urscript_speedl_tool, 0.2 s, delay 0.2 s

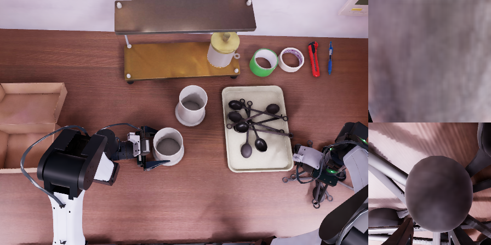R 484 830 88, 22 96 -15, 49 2 87, 33. L -16 813 164, 99 4 9, 9 0 -100, 84. Camera 864, 5 96 29, 100 -5 0

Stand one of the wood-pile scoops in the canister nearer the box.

speedl(in_tool([0.001, 0.002, 0.000, 0.00, 0.00, 0.00]), a=5) # right
rq_move(168) # right
speedl(in_tool([0.000, 0.000, 0.000, 0.00, 0.00, 0.00]), a=5) # left
rq_move(64) # left
